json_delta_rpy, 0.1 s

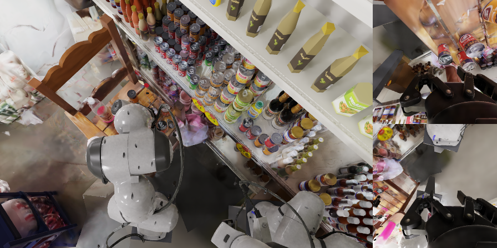R -69 -22 456, -2 9 -100, -98 -21 0, 72. L 431 316 153, 10 -40 -91, 96 28 -1, 72. Camera 72 133 1335, 30 2 -95, 8 -100 0

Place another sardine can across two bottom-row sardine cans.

{"right": {"grip": 0.80}, "left": {"position": {"x": 0.2, "y": 1.3, "z": -4.4}, "rotation": {"roll": 0.1, "pitch": -0.1, "yaw": 0.0}}}
